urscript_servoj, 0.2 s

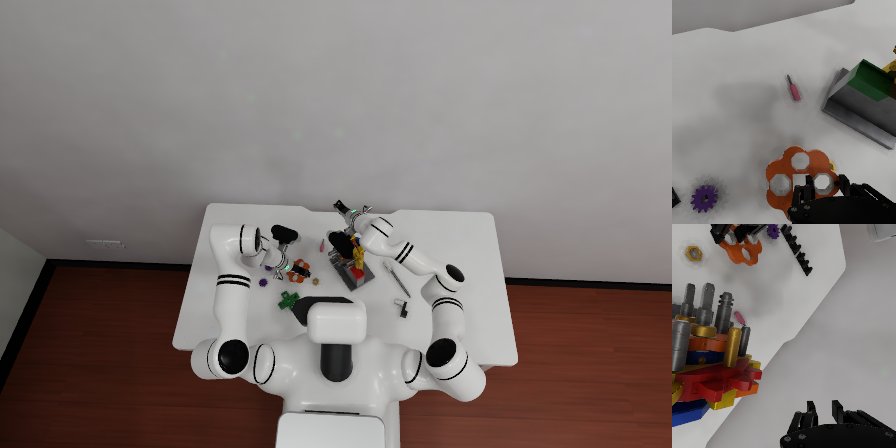R joints 63 104 68 77 32 -64 103, 543 15 262, 65 33 -69, 42 59 69, 23. L joints -94 -87 48 -75 -68 -23 88, 388 139 82, 18 -31 -93, -42 -88 21, 35. Camera -157 -18 1373, 50 3 -87, 4 -100 -2
servoj([1.0988, 1.8157, 1.1817, 1.3476, 0.5515, -1.1121, 1.8017]) # right
rq_move(161) # right
servoj([-1.6445, -1.5169, 0.8383, -1.3161, -1.1881, -0.3958, 1.5371]) # left
rq_move(113) # left

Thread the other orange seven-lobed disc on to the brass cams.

rq_move(160) # right
servoj([-1.4784, -1.3527, 0.6208, -1.4274, -1.3465, -0.3042, 1.8167]) # left
rq_move(255) # left
